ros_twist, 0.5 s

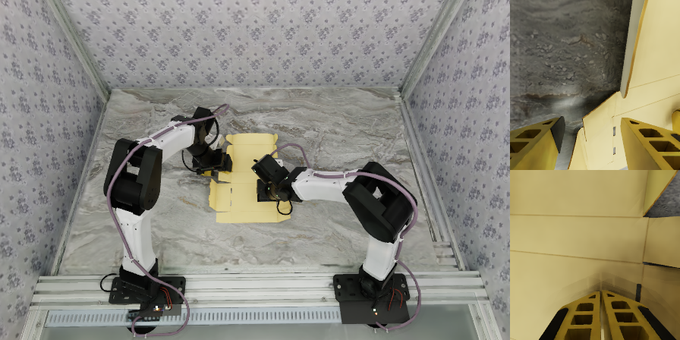R 295 -29 15, 41 21 -89, 10 -98 -19, 0. L 357 123 34, -1 -34 -94, -8 -94 34, 49. Camera -186 15 942, 52 -1 -86, -1 -100 0

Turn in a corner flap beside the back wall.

right_twist: {linear: {x: 0.000, y: 0.000, z: 0.000}, angular: {x: 0.00, y: 0.00, z: 0.00}}
right_gripper: {position: 0.000}
left_twist: {linear: {x: -0.002, y: -0.009, z: 0.006}, angular: {x: 0.25, y: 0.00, z: 0.05}}
left_gripper: {position: 0.034}
